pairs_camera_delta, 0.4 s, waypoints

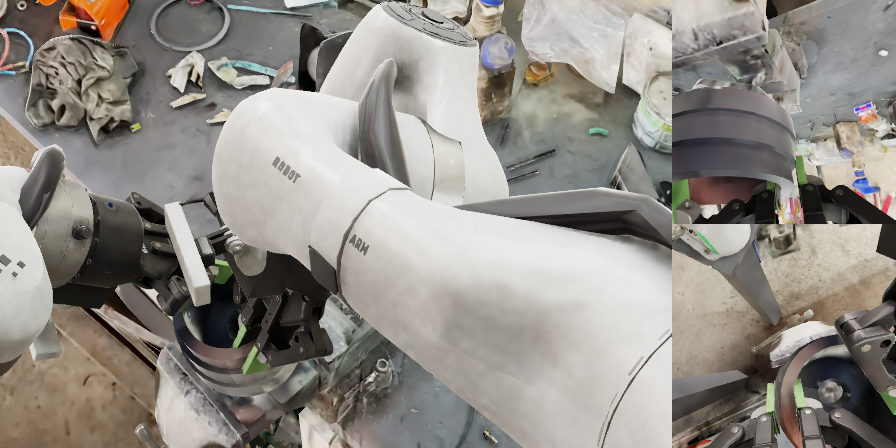R -74 114 752, -39 71 58, -47 -70 54, 18. L -114 38 813, 63 18 76, -47 -69 55, 18. Camera 956, 0 -53 -85

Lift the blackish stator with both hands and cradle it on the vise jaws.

R: position x=+1 y=+6 z=+12 rotation rx=+0.2 ry=-0.2 rz=+0.2 grip=-18 | L: position x=-1 y=+5 z=+12 rotation rx=+0.2 ry=+0.2 rz=-0.3 grip=-18
